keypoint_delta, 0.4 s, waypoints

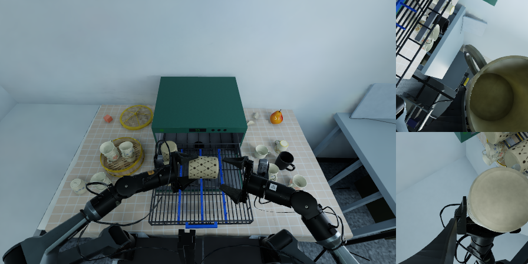R 97 540 256, -85 24 46, -2 86 -50, 100. L -7 556 290, 88 25 42, 1 -87 49, 76. Camera 897, 1 78 62, 100 -2 0

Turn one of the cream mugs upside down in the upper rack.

R484514512499505502503504500 L500502500500511495500493505
